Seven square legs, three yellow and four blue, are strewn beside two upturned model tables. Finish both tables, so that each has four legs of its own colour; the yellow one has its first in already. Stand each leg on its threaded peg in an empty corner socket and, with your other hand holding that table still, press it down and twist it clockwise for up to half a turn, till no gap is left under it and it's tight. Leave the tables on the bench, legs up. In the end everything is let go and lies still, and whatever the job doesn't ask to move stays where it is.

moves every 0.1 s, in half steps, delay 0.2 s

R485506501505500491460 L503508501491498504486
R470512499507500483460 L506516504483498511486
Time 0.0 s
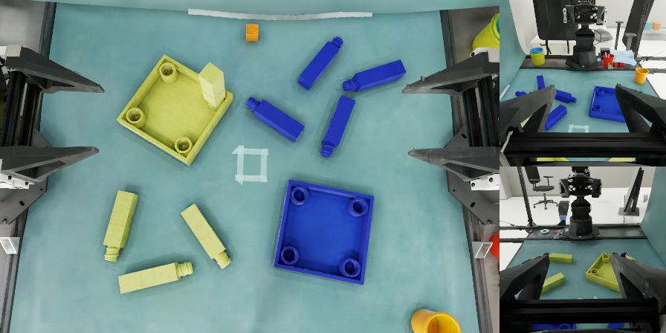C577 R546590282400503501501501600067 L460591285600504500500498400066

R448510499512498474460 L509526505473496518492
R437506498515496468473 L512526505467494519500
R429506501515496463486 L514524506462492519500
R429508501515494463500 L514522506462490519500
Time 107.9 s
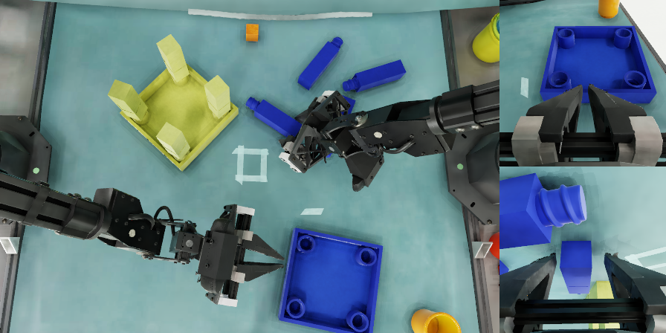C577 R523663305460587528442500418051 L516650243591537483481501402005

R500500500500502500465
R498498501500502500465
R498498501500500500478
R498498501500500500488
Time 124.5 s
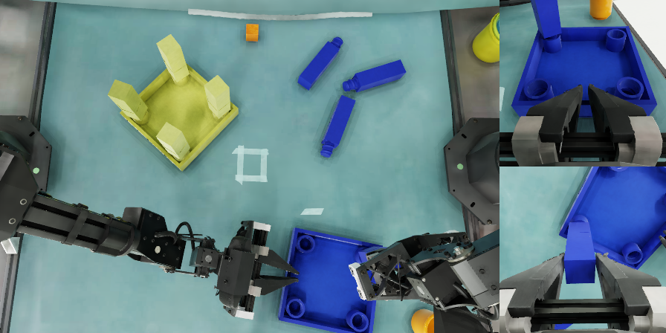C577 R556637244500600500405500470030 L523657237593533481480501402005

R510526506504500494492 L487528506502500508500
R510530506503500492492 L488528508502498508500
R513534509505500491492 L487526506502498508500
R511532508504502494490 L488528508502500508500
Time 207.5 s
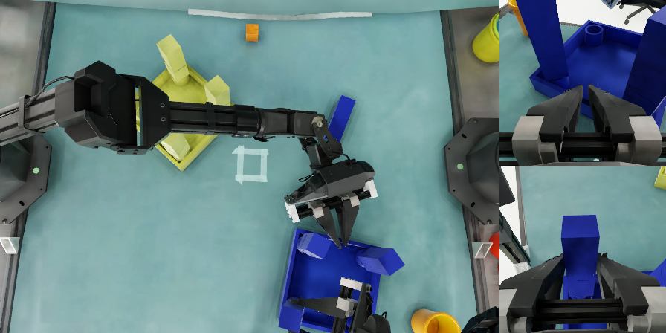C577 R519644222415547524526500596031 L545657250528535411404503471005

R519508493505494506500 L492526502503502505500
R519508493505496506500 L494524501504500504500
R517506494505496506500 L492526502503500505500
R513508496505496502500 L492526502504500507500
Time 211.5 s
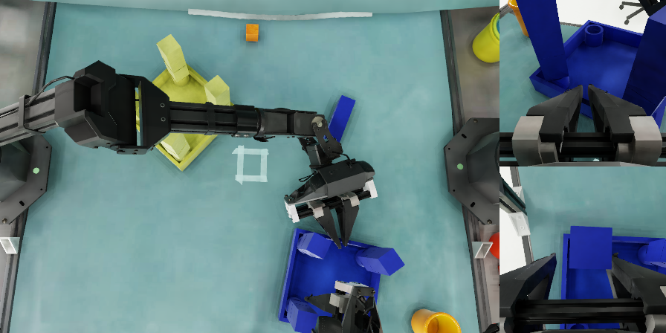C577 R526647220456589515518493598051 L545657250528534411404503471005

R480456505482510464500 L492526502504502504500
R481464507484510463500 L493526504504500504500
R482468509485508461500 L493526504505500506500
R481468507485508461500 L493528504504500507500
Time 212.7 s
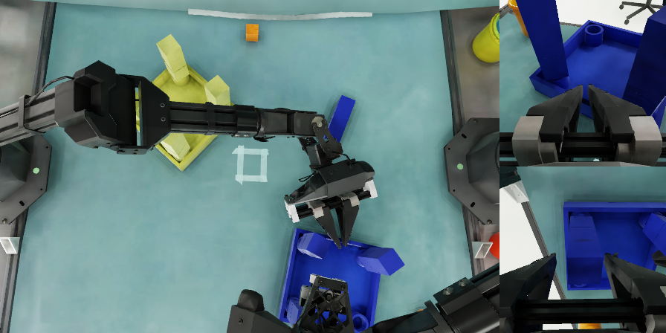C577 R526641220502600502520497598051 L545657250529534411404503471005

R487486506 L493524504504500504500
R494488501 L492526502504502504500
R495488498 L492528502504502507500
R498492501 L492524502504500504500
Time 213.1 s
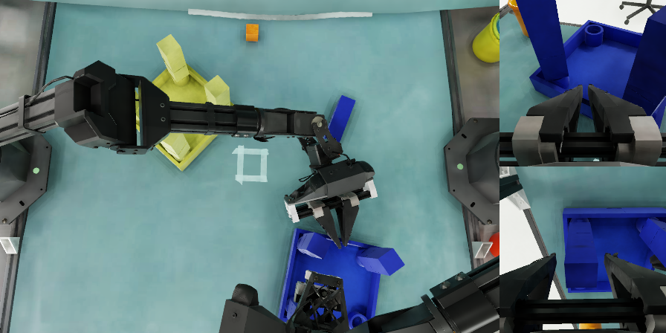C577 R524640221501600502521498598051 L545657250529534411404503471005

R498494501 L495524503504500504500
R500496500 L493524504503500505500
L493524504503500505500
L492526502503500505500
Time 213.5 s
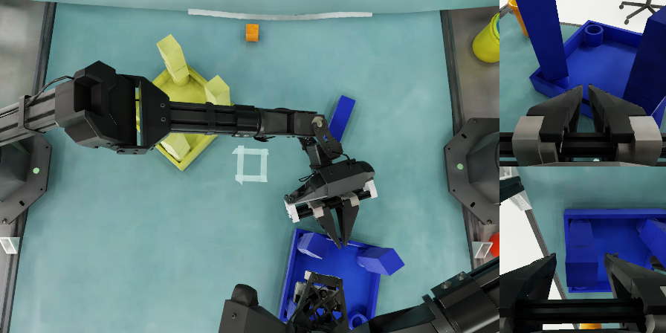C577 R524639221500600501521499598051 L545657250528534411404503471005

L492524502504500504500
L492526502504500504500
L493524504504500504500
L493524504504500504500
L492524502503500505500
L493524504503500505500
L493524504504500504500
R500500504501502497492 L493524504503500505500
R501500506499502498492 L494524501504500504500
R500500504500502500484 L494524501504500504500
R499500503500502500484 L492524502503500505500
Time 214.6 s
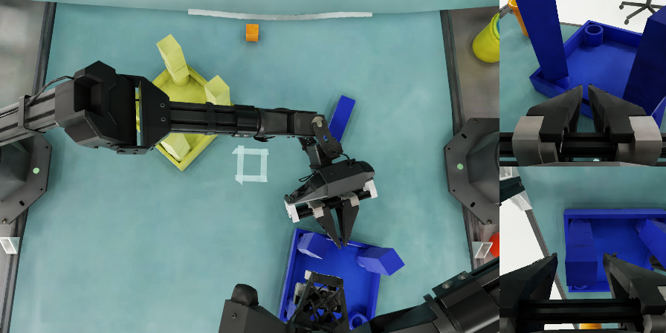C577 R524639222501600501522499598042 L545657250528534411404503471005

R503508501501502497484 L493524504504500504500
R505514502501502497484 L493524504504500504500
R508520503503500496484 L493524504504500504500
R508526503504500494492 L494524501504500504500
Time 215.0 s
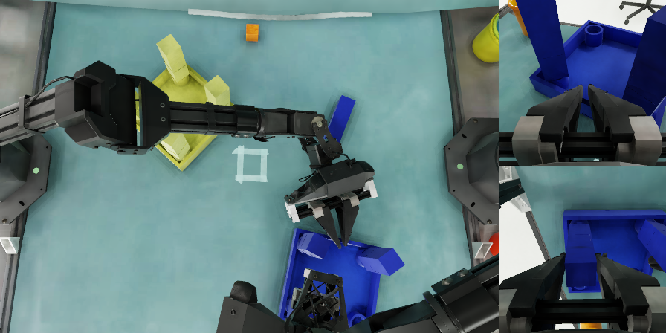C577 R523639222500600501522499598030 L545657250528534411404503471005

R509532505504502494492 L494524501504500504500
R510534506504502494492 L494524501504500504500
R509532505504500494490 L494524501504500504500
R511532504505500493490 L493524504504500504500
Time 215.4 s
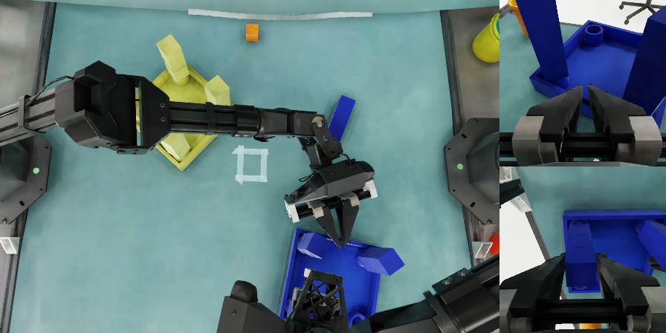C577 R523639222500600501522499598030 L545657250528534411404503471005

R510530506505520493490 L493524504504500504500
R510530506505540493490 L494524501504500504500
R510530506505550493490 L494524501504500504500
R508530507505552493490 L494524501504500504500
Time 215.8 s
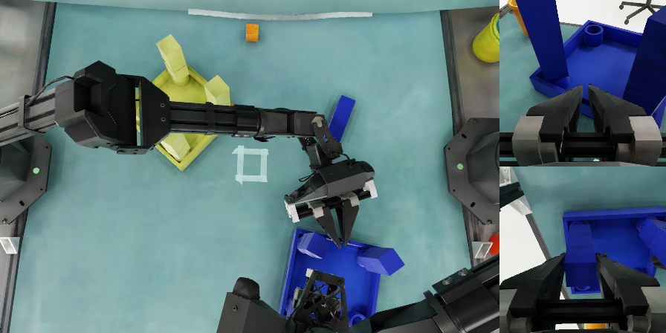C577 R523639222500600501537499593030 L545657250528534411404503471005

R508530507505552493490 L492524502504502504500
R510530506505552493490 L492526502505500506500
R510528506505552493490 L493526504504500507500
R510530506504550494490 L493524504504500504500
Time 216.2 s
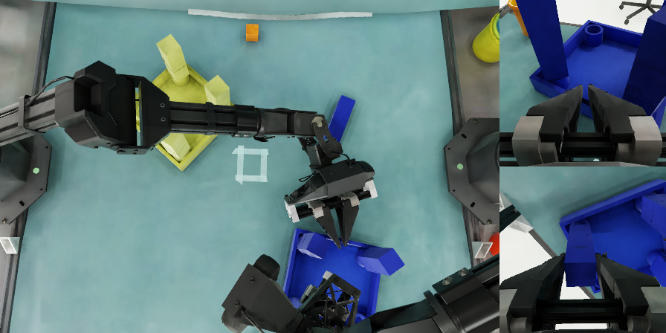C577 R523639222500600501562499578030 L545657250528534411404503471005

R508528507504552494490 L492526502504502504500
R510528506505552493490 L492524502504500504500
R509526505504552494490 L492526502504500504500
R508526507504552494490 L494526501504500504500
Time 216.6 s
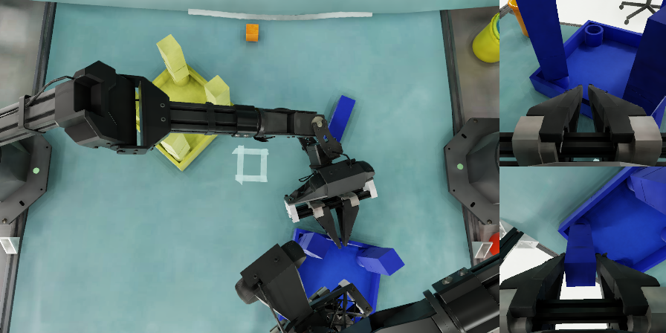C577 R523640222500600501585499553030 L545657250528534411404503471005

R508526507505552493490 L492524502504502504500
R510524506505552493490 L492524502504502504500
R510524506504552494490 L492526502504500507500
R507524505504552494490 L493526504504500504500
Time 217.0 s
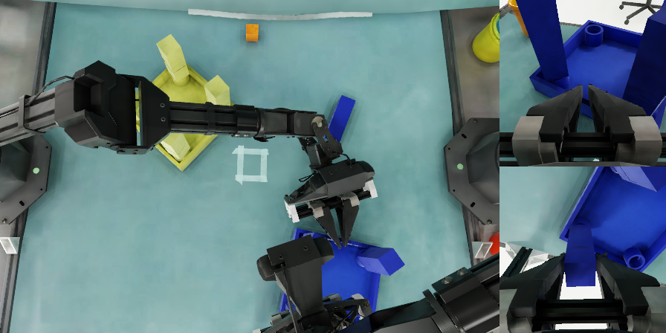C577 R522640222500600501598499519030 L545657250528534411404503471005

R507522505504552494490 L493524504504500504500
R510524506505552493490 L493524504503500505500
R510522506504534494490 L494524501504500504500
R509522505504514494490 L494524501504500504500
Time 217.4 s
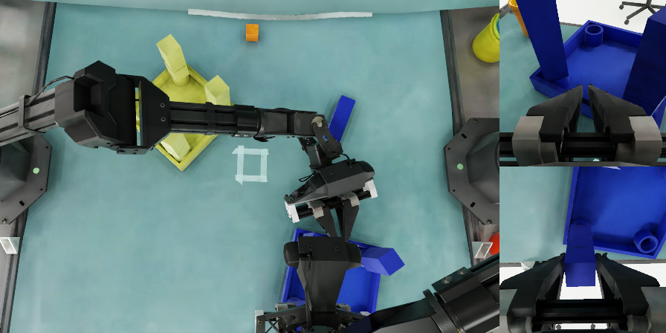C577 R522640222501600501599499489030 L545657250528534411404503471005

R510524506505504493490 L492526502504502507500
R508522507504504494490 L494524501504500504500
R510522506504502494490 L493526504504500504500
R510524506504502494490 L493524504504500504500
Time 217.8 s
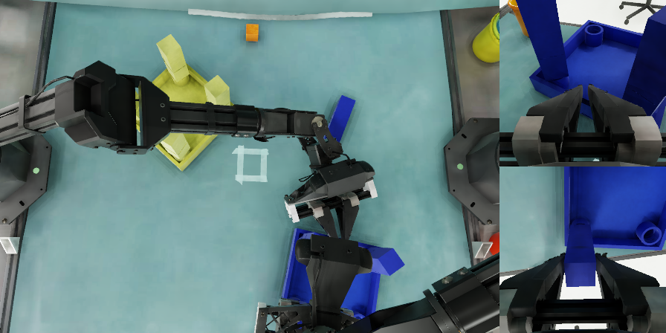C577 R522640222501600501599499484030 L545657250528535411404503471005

R510522506504502494490 L492524502504500504500
R507520505504502496490 L492524502504500504500
R507520505504502496490 L494524501504500504500
R509520505504500494490 L493526504504500504500
R509520505504500494490 L495524503
R507520505504500496490 L492524502504502504500
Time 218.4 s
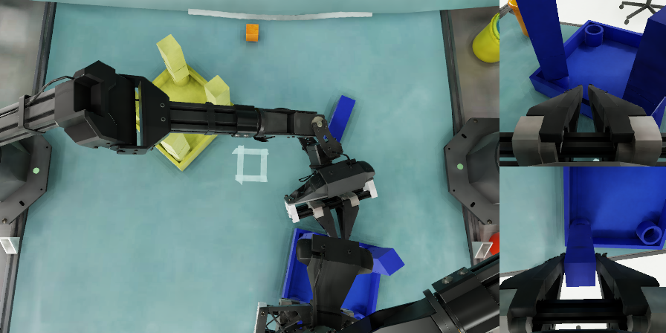C577 R522640222501600501599499483030 L545657250528535411404503471005

R507522505504500496490 L492524502504502504500
R507520505504500496490 L492524502503500505500
R507520505504500496490 L493526504503500505500
R507520505504500494490 L492524502504502504500
R506520504504500496490 L492524502503500505500
R507522505504500496490 L492526502503500505500
R509522505504500494490 L493528504504500507500
R508522507504500494490 L494524501504500504500
R509520505504500494490 L492524502504500504500
R507520505504500496490 L493526504504500504500
R509520505504500494490 L492526502504502504500
R507522505504500496490 L492524502504502504500
R507522505504500494490 L492526502503502505500
R506524504504512496490 L492524502503500505500
R506524504504524496490 L493526504504500504500
R508524503504542496490 L493526504505500506500
R509524505504556496490 L494526501504500504500
R506524504504562496490 L494526501504500504500
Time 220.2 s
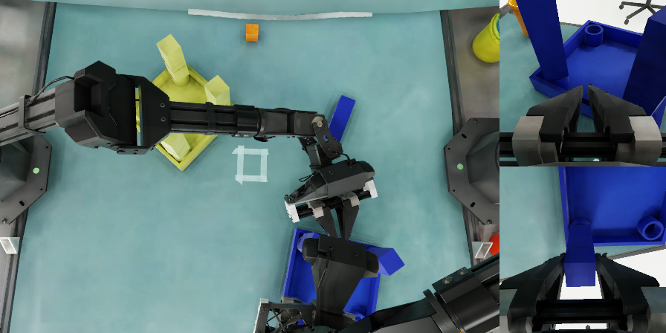C577 R522640223501600501595500469030 L545657250528534411404503471005

R506524504504564496490 L492526502503500505500
R506524504504544494470 L494526501504500504500
R508524503502522495469 L492524502504500504500
R509520500501512493468 L492524502504500504500
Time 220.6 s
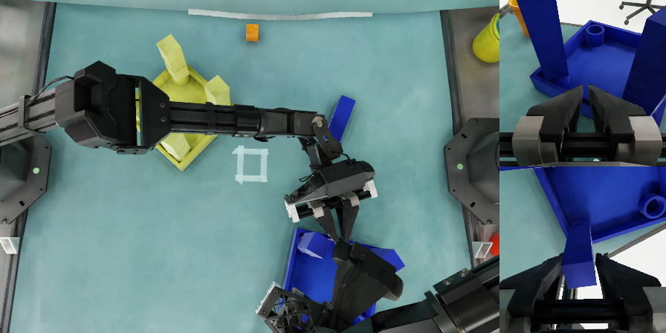C577 R522640223500600502580501440032 L545657250528534411404503471005

R509522500501508493490 L492524502504500504500
R510522502501508493490 L492526502503502505500
R509522500501508493490 L493524504504500504500
R510522502501506493490 L492524502504500504500
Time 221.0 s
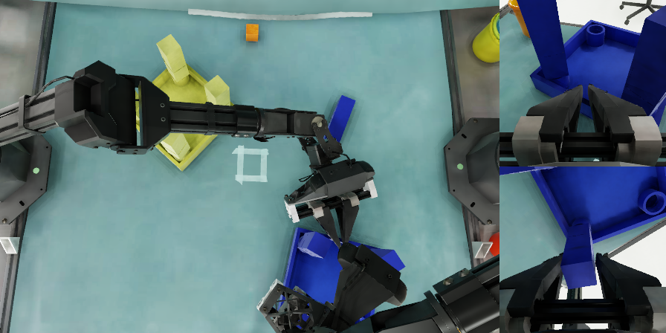C577 R522640223500600502579501439032 L545657250529534411404503471005

R510522502501506493490 L493524504505500506500
R510522502501506493490 L493524504504500504500
R509522500501506493490 L493524504504500504500
R509522500501506493490 L492524502504502504500
R510522502501506493490 L493526504503500505500
R510522502501506493490 L492526502504500507500
R504512500501504493524 L495516503502500504500
R499502498501504493524 L496504502
R500488500502504495520 L498494501501500502500
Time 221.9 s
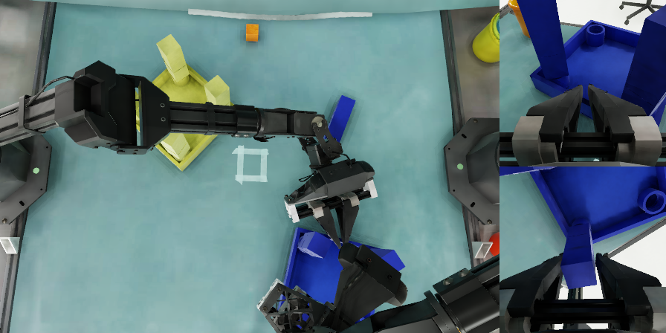C577 R523641223501600502578500437043 L545657250529534411404503471005

R496466496 L501484502
R496444496 L499472503
R493422495 L498460505
R491410509496498504500 L495454521
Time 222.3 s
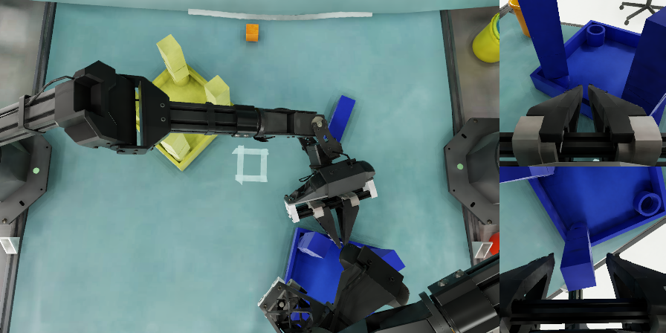C577 R523637224505600503577499436055 L545657250528535411404501471005

R486408527493498508500 L494448537
R484410539491498509500 L493444548499498494500
R485430532493498508500 L497444539498498492500
R486430529493498508500 L503440523501496493500
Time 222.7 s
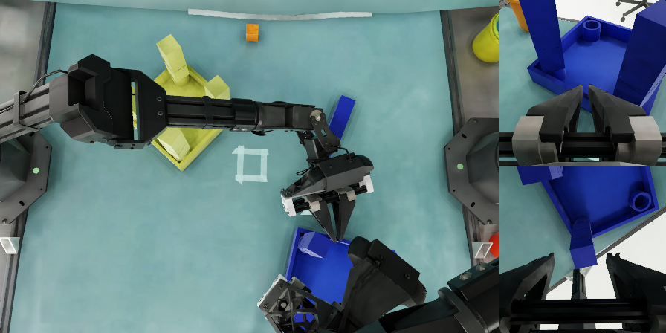C577 R521625229502600501577499436055 L542655256527536411405499470005

R486424529492496506500 L504438512502494495500
R484412535489496510500 L504434504503492496500
R486432529493498508500 L506440504502494495500
R485432528491498509500 L508440498504490496500
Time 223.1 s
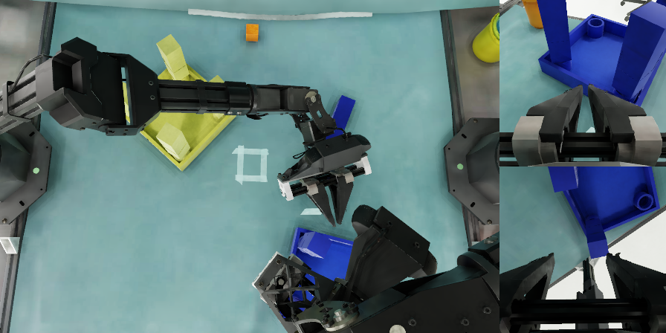C577 R519615234500600498577499437055 L542652260530538412405499467005

R486426529491496509500 L511436495505486497500
R485414537489496510500 L512430492505484497500
R486430531493498508500 L510436488504488496500
R489432532493498508500 L507440483505488497500
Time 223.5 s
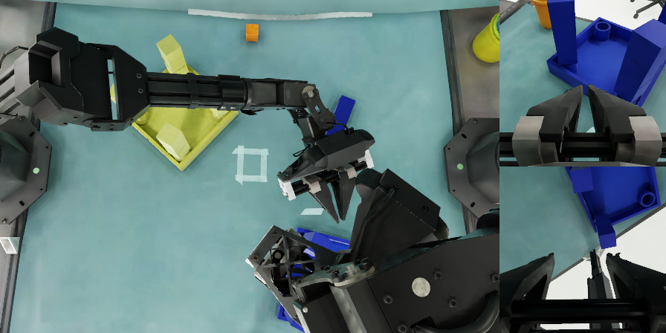C577 R517605240497600494578499437055 L543647261536541416408499460005

R490428534491496509500 L508438480505488497500
R491418540489494510500 L508432480505486497500
R491434536491496509500 L508438480503490496500
R494436537493496508500 L506442481505488497500
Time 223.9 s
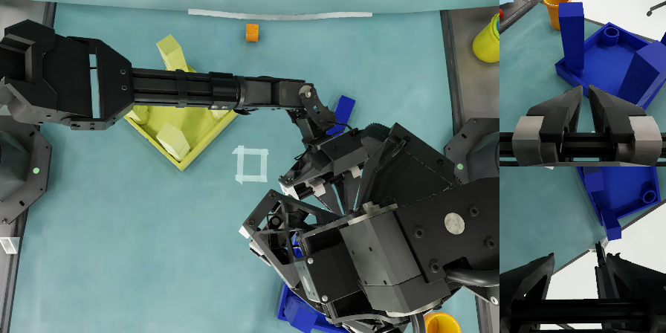C577 R515595247495599490578498438055 L544643260542545421412499453005

R497432539492496511500 L505442482505486497500
R498426550492496511500 L505436478505486497500
R497440539494496510500 L503442479504490496500
R502444544494496510500 L500446478505490497500
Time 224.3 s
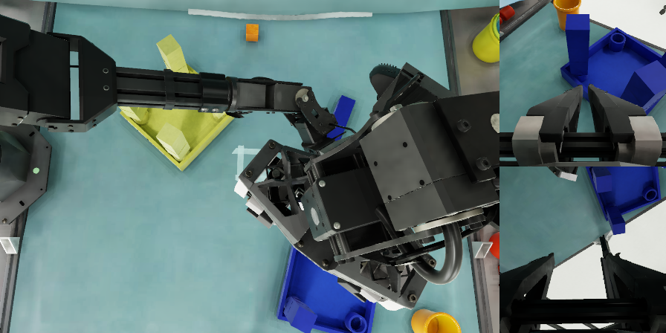C577 R514585256491599486579499438055 L545639259547549427416499445005

R504444549491494509500 L499448480505486497500
R506436562492494511500 L500442478505484497500
R505450551494498510500 L500446478504488496500
R507458550494496510500 L497450475505490497500
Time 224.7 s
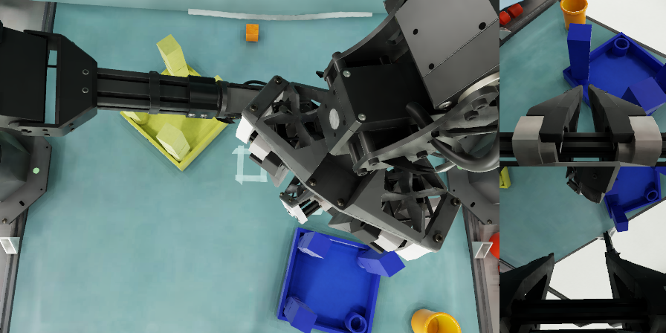C577 R515577265488598482580499439055 L544635257552553433421500438005

R512462556493492508500 L492450475505488497500
R515462571491492509500 L491450473507486496500
R510468557493496508500 L494456474504488496500
R514486556494494510500 L491458473504488496500
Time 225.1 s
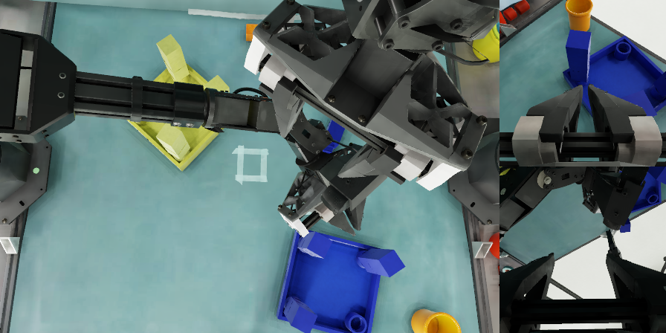C577 R517572276486597478581498441055 L543633255556557440426501432005

R521498556494490510500 L487460473505486497500
R525508568493490508500 L484458472505484497500
R518510554493496504500 L489460472504490496500
R521526543493494504500 L487462473504488496500
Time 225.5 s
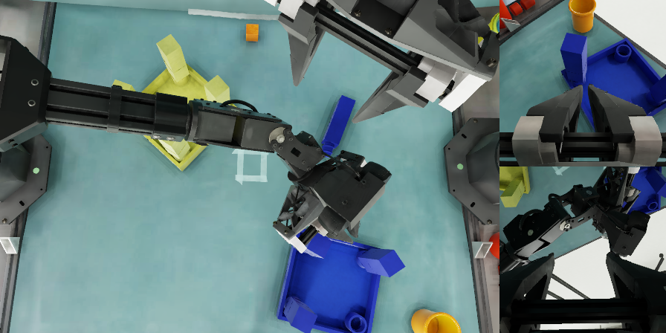C577 R520572286483595475583500445055 L541631252559560446432502427005

R524542535494490505500 L481464476504486496500
R529552541494492505500 L480462472505484493500
R521540534495496503500 L483466475504488494500
R520546528495496503500 L481468471503488492500
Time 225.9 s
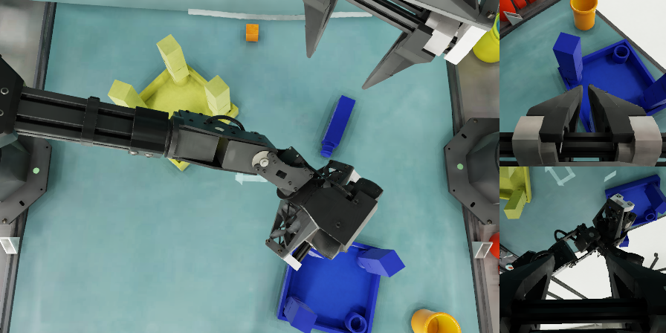C577 R525579295482594470585499447055 L538630249563562454439504421005

R524558522493492504500 L476472474503486492500
R525566523494492505500 L472472471503484492500
R520548522496496504500 L480470474501488493500
R519552515495496503500 L480476477502488490500
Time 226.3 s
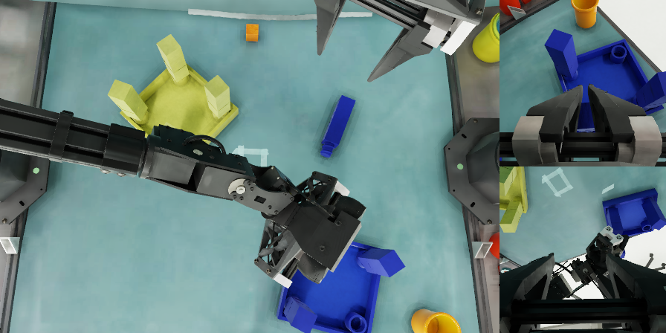C577 R529588299482593467587499450055 L534630246567563461446506416005

R520562513495494503500 L477484480502486490500
R522574518495496503500 L474484479501484488500
R518554514496496504500 L480482478499488489500
R518556514495496503500 L481486480498488487500
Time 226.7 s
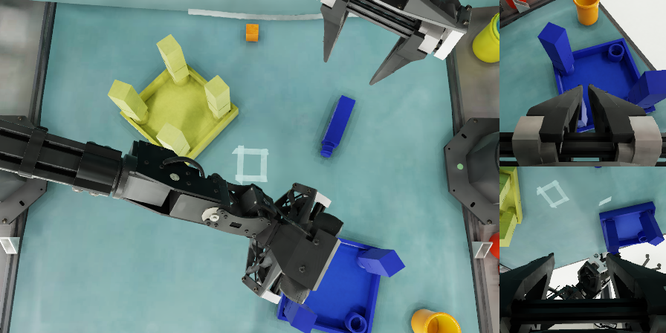C577 R533599303482592465588498452055 L530631243571562468453508412005

R517562512495496503500 L479494484498486487500
R519574515495496503500 L478496486497484486500
R512554512497496504500 L483492484498490487500
R512558512495496503500 L487496487496490487500
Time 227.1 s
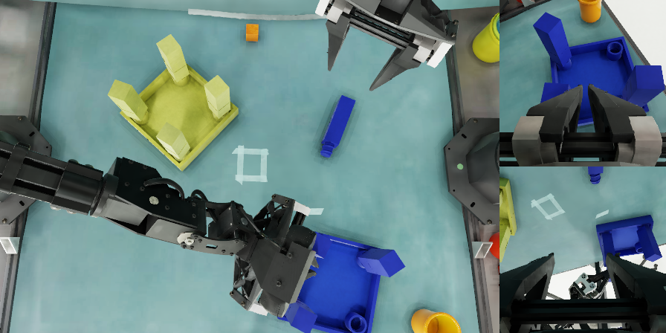C577 R537611306482591462589499454055 L525634241577558474462509408005

R514568511495496503500 L486502489495488485500
R516580514494496501500 L484510490494488483500
R512566510494496501500 L488504488497494486500
R512566510494498501500 L495514489496496488500
